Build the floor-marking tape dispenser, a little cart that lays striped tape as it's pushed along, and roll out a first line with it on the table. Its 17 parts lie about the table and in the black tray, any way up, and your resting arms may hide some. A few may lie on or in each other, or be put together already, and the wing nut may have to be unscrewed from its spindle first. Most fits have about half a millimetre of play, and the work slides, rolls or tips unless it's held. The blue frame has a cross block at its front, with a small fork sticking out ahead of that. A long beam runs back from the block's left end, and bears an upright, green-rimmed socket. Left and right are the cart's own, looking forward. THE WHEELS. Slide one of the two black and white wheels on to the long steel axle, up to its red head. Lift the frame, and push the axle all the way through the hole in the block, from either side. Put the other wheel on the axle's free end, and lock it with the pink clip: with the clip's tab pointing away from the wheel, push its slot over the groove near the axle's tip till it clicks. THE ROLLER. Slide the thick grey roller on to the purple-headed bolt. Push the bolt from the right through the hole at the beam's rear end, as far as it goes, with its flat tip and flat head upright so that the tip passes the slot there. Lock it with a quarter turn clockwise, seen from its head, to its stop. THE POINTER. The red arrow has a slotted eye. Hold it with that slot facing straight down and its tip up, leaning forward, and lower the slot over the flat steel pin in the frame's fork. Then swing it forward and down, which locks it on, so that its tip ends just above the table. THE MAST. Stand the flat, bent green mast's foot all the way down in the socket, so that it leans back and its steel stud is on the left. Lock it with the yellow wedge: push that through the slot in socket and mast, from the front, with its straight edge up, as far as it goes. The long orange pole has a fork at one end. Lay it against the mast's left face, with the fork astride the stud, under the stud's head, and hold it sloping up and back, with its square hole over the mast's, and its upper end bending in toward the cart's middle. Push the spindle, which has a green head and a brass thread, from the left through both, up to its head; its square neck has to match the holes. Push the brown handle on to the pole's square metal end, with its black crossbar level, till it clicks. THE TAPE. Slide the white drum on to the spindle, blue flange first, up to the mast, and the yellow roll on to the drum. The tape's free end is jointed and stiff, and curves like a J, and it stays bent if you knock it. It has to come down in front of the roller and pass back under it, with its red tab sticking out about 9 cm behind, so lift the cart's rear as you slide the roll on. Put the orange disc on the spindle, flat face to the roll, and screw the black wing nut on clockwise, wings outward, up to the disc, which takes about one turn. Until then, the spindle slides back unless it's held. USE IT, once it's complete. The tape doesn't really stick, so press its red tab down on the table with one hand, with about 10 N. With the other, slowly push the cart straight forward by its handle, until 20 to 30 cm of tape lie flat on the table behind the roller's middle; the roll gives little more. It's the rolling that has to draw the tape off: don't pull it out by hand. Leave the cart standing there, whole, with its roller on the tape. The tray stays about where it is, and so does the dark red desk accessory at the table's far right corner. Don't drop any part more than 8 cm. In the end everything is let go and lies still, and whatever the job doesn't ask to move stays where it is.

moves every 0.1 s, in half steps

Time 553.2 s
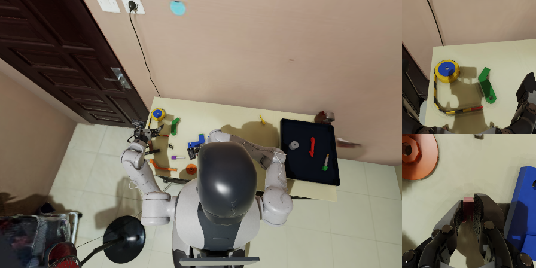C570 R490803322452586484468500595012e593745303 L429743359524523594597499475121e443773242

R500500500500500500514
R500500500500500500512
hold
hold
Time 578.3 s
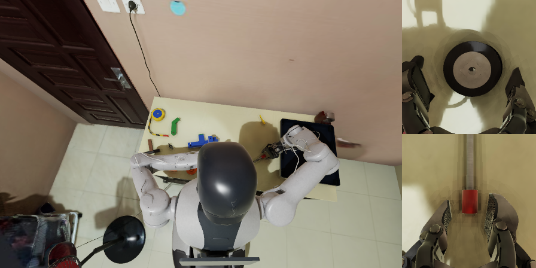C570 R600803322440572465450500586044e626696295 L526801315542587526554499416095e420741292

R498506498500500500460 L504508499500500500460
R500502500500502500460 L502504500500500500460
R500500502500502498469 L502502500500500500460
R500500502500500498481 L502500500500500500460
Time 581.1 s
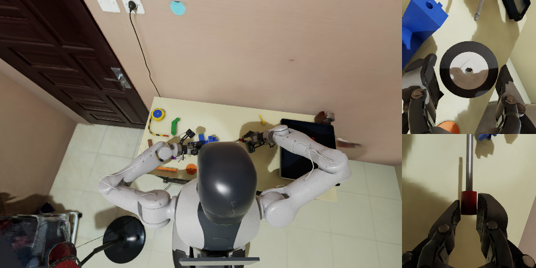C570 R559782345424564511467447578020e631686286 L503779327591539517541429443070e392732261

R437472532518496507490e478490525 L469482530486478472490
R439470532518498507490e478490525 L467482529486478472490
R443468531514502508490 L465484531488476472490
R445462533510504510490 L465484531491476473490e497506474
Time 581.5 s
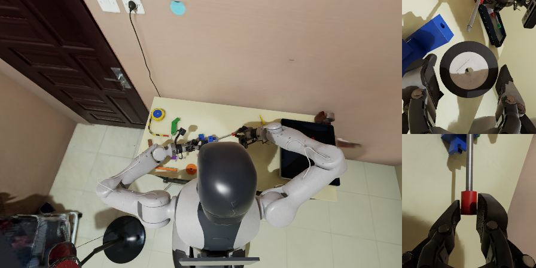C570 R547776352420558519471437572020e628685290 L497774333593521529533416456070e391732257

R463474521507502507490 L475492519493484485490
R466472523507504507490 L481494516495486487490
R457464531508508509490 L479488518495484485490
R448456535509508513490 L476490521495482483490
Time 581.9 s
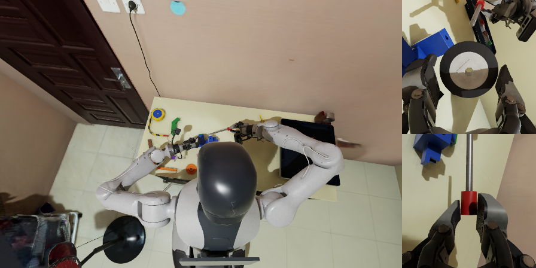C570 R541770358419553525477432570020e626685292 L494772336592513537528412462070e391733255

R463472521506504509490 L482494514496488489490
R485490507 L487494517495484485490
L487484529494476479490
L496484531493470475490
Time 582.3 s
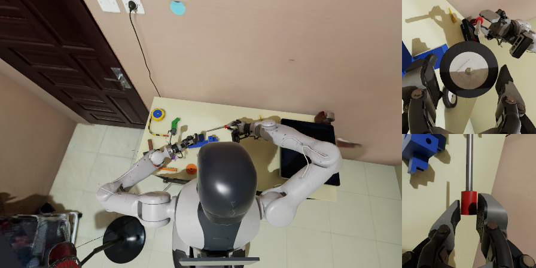C570 R536767360417549527481430569020e625685293 L490770342586502552521407470070e391735253

L504484530493470475490
L515484526493472475490
L517484527494472477490
L515488513497482484490
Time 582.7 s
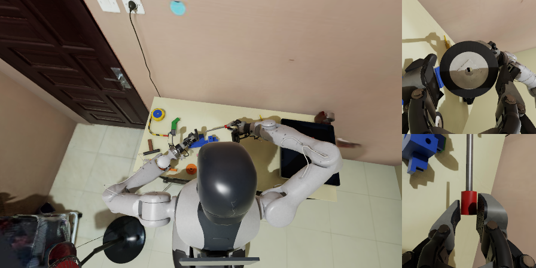C570 R536767360417549527481430569020e625685293 L491767348573492568511403477070e395741251

L518492507498492492490
L518494509
L520492506501498496490
L515492505e516520497
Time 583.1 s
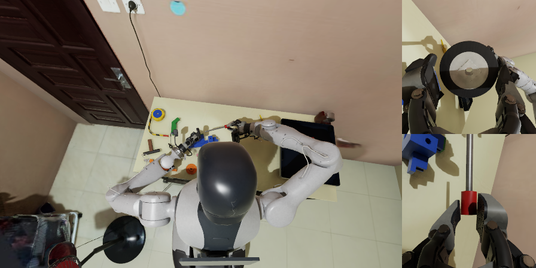C570 R536767360417549527481430569020e625685293 L495766349571491570509403478070e397745252

L513498506499498496490e513518495
L507498507
L507498507500496498490
L509498506
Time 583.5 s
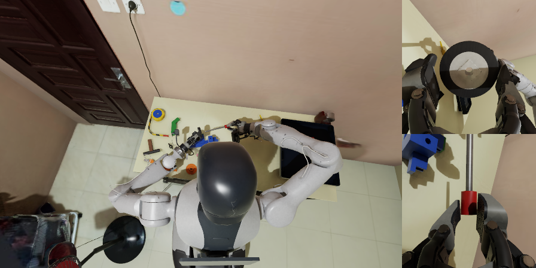C570 R536767360417549527481430569020e625685293 L497766350569490572508403478070e399747251

L511496504
L507496503
hold
hold
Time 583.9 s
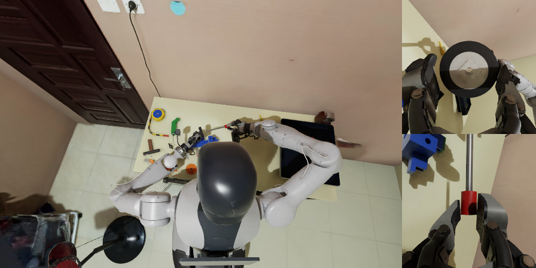C570 R536767360417549527481430569020e625685293 L498766351569490572508403478070e400748252

hold
L511498502
L519498502500502498490
L515498501
L511500502
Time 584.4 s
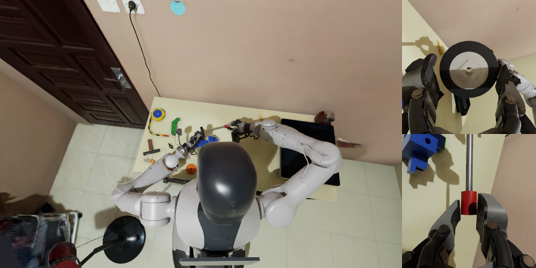C570 R536767360417549527481430569020e625685293 L500766351570489571507403478070e402750253

L511500504
L515500503
L513500506
L509498502
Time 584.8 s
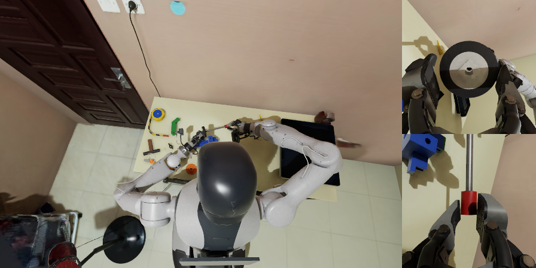C570 R536767360417549527481430569020e625685293 L503766352570489571507403479070e403751254

L509498502
L513500504
L511498502
hold
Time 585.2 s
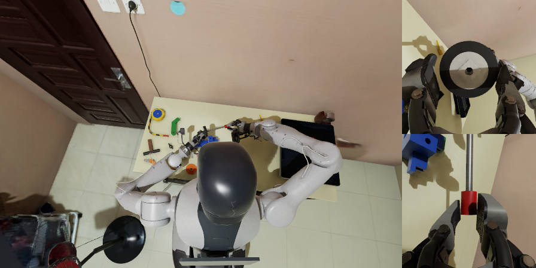C570 R536767360417549527481430569020e625685293 L505766352570489571507403479070e405752254

hold
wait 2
L506500501
L511500504
L515500505
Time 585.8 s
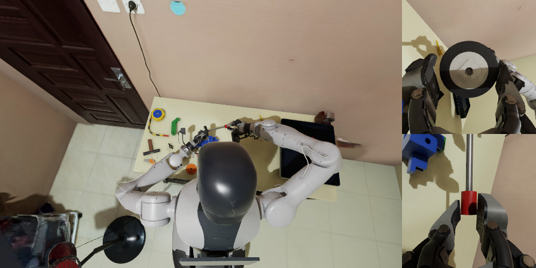C570 R536767360417549527481430569020e625685293 L506766353570489571507403478070e405753255

L515500505
L509500502
hold
hold
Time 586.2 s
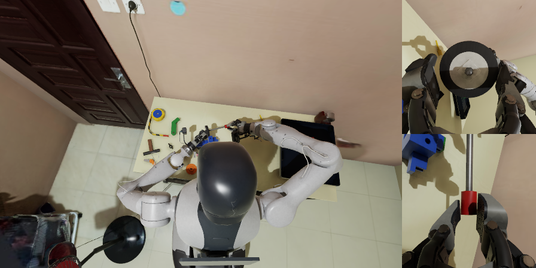C570 R536767360417549527481430569020e625685293 L508766353570489571507403478070e407754256

hold
L515500505
L532502510
L541500512
L541500512
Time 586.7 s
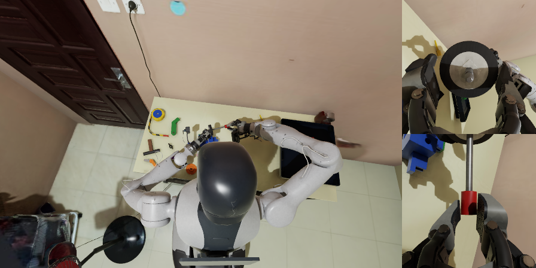C570 R536767360417549527481430569020e625685293 L513766355570489571507403478070e410756258

L541500512
L541500512
L541500511
L536500509
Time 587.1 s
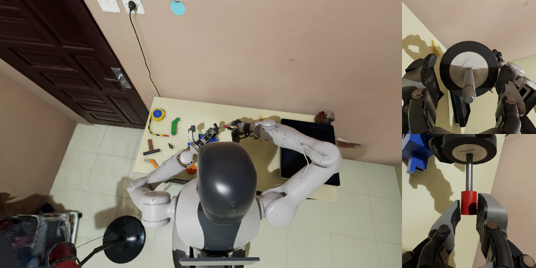C570 R536767360417549527481430569020e625685293 L522766357570489571507403478070e417760262

L526500507
L520500506e523512502
L520500506e522512500
L517500505
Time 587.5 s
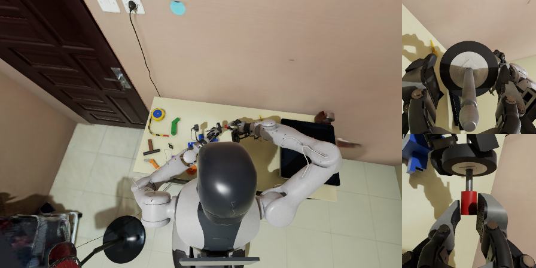C570 R536767360417549527481430569020e625685293 L526766358570489571507403478070e421762263

L515500505
L511500504
L511500504
L513502504
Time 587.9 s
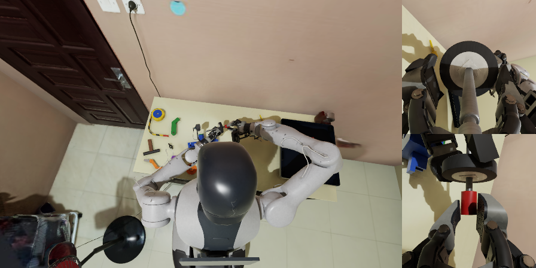C570 R536767360417549527481430569020e625685293 L529766359570489571507403478070e423763264

L513502504
L507500503
hold
hold
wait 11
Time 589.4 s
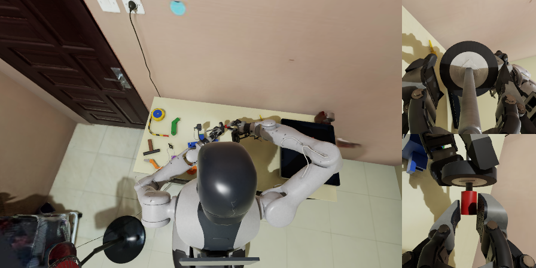C570 R536767360417549527481430569020e625685293 L530766359570489571507403478070e424763264

L500500500500500500514
L500500500500500500514
L500500500500500500512
hold
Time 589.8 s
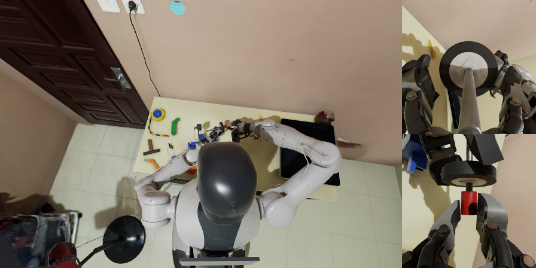C570 R536767360417549527481430569020e625685293 L530766359570489571507403478082e424763264

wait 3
L498502498
hold
L477504478
L456508460
L451504487490506512500
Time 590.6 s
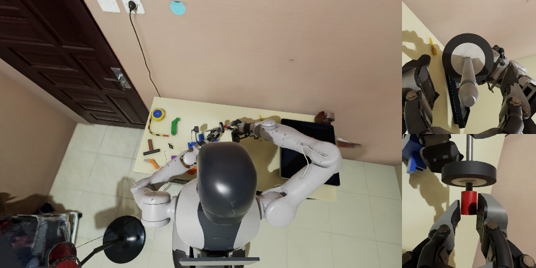C570 R536767360417549527481430569020e625685293 L525768355570492570508402481082e419761262

L460496524480510524500
R524500499 L467474549483510526500
R549500501 L475474552481510528500
R566498506 L478484545479510528500
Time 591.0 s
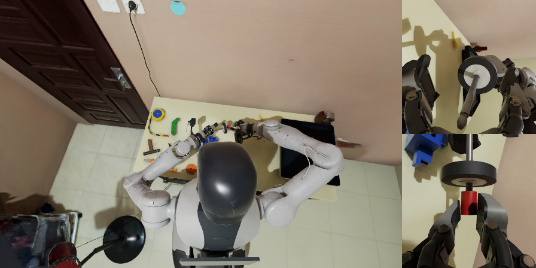C570 R542767360417549526480430569020e627686291 L519767363575518564527404496082e413754269

R567496508 L477484539481512528500e493468548
R567496508 L477496529481512528500
R564496506 L477498527481510526500
R564498506e513494481 L479504518479510528500
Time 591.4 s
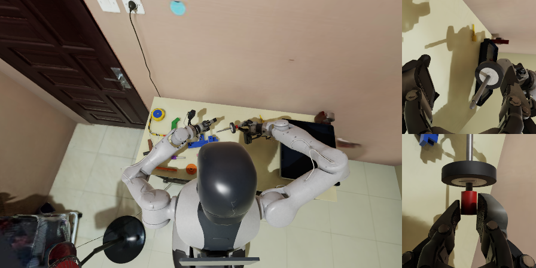C570 R554767360417549526480430569020e631686286 L516768368574543552546412508082e412747279

R564498506e509494484 L477506519479510530500
R542498506 L478508514479512528500
R515496505 L480510512477512529500
R500496500 L480512510477510529500
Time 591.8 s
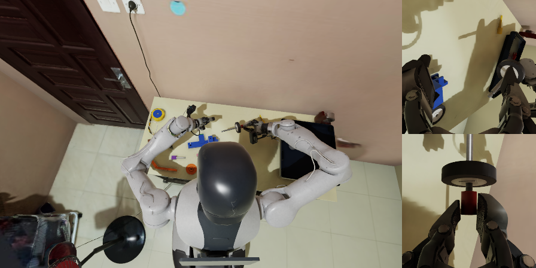C570 R561767361417549527481430569020e632686285 L511771369566566537564426518082e414737289

L480510512479510528500
L480514510479510528500
L480514510479510530500
L479516506477512531500
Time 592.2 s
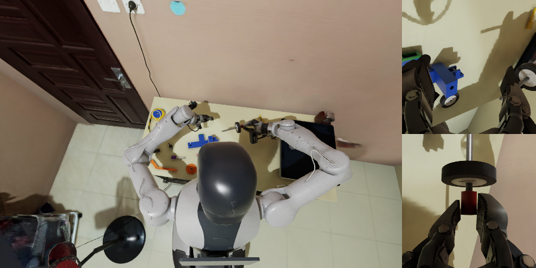C570 R561767361417549527481430569020e632686284 L507774370553583519580444523082e419726300

L479516506477512531500
L476520503477510531500
L476520501477510531500
L477526494477510531494
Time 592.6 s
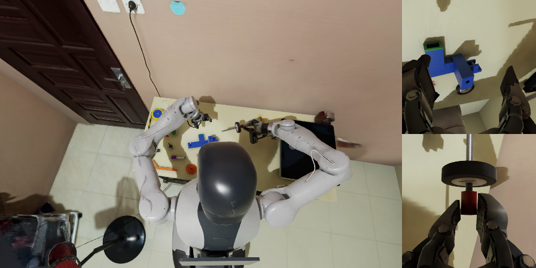C570 R561767361417549527481430569020e632686284 L503779369535594499591466524081e430715308

L476528490479510530494
L477534478479510530489e561458523
L481532473483510526492e554464516
L481526477488508521495
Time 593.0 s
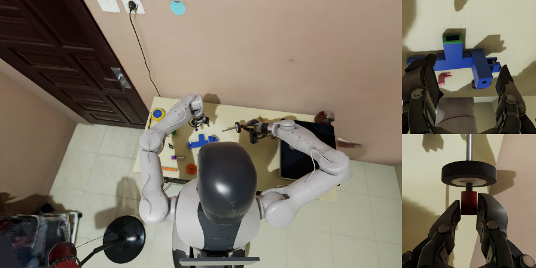C570 R561767361417549527481430569020e632686284 L500785364517597484597487520070e441708313

L484522483491504516490
L489520484492504512491
L491516485492504510494e527484505
L492514489494502509500e525480505
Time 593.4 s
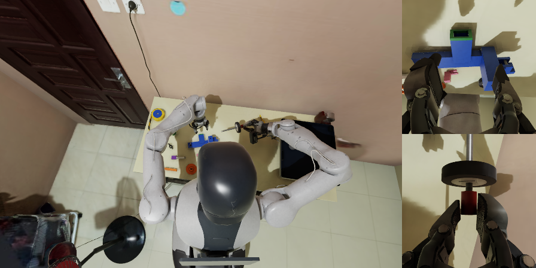C570 R561767361417549527481430569020e632686284 L498788360509597477598495518061e446706313

L489510496498502511500
L491510494497502507500
L495508493497502505500
L493508493497502505500
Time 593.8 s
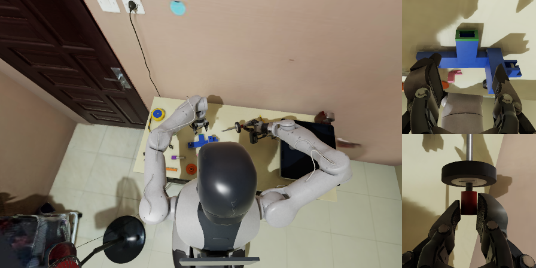C570 R561767361417549527481430569020e632686284 L497789359505597475599500517061e449705314

L494510491495502505500e521484502
L495508495e521480502
L491502504
L493500503
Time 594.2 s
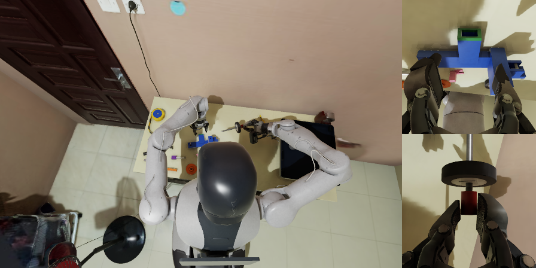C570 R561767361417549527481430569020e632686284 L497790358503596473599502517061e452703314

hold
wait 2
L497526496
L498546492
L498546490
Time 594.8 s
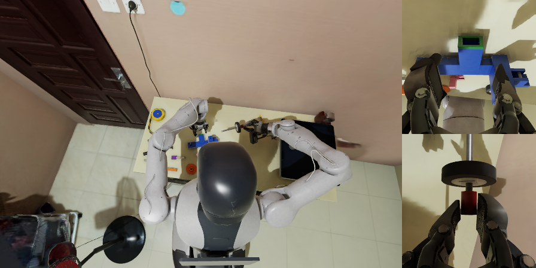C570 R561767361417549527481430569020e632686284 L496796357502596473599502517061e452705314

L500536492
L501530496
L501528494e514506499
L501520496e515498501
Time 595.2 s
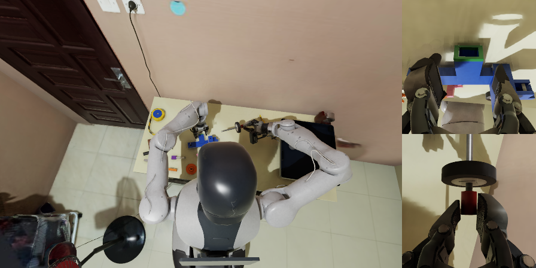C570 R561767361417549527481430569020e632686284 L497802355503596473599501517061e453708314

L494516501
L496514503
L500516498
L501516496
